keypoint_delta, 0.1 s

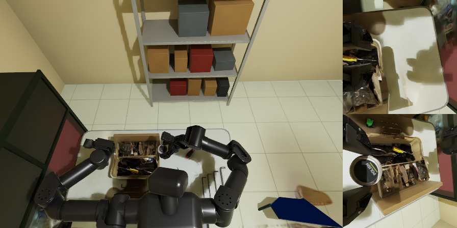R -91 1169 516, -63 77 11, 17 0 99, 68. L -437 1158 451, -21 98 2, 16 1 99, 32. Camera 1392, -2 82 57, 100 2 0

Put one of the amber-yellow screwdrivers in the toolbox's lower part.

R472510513506501501493501481 L500500500501500504499500495
